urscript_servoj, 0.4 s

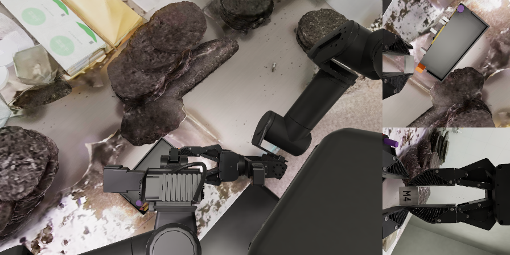R joints -46 -46 120 -102 -7 -28 -62, 304 -6 237, 72 70 5, 64 -69 34, 45. L joints -78 32 -111 -148 149 -72 67, 299 1 263, 28 -22 -93, 64 -69 35, 31. Camera 178 68 946, 22 -23 -95, -72 -69 0
servoj([-0.8109, -0.8020, 2.1030, -1.7779, -0.1251, -0.4874, -1.0843]) # right
rq_move(149) # right
servoj([-1.3597, 0.5531, -1.9396, -2.5756, 2.5939, -1.2593, 1.1743]) # left
rq_move(183) # left

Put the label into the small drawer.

servoj([-0.8091, -0.8192, 2.1095, -1.7843, -0.1127, -0.4879, -1.0875]) # right
rq_move(147) # right
rq_move(255) # left
